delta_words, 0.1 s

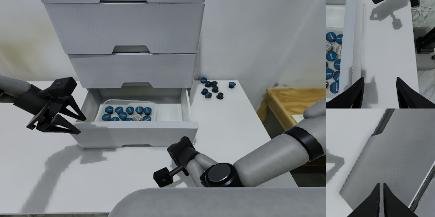R 35 480 284, -38 60 70, -50 -77 39, 4. L -225 338 269, 61 79 0, 0 0 -100, 42. Base. Camera 596, 0 72 70, 100 0 0

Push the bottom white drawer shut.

R left 24 down 9 away 9 tipaway 5 ccw 2 close 1 L right 0 close 1 B500500500
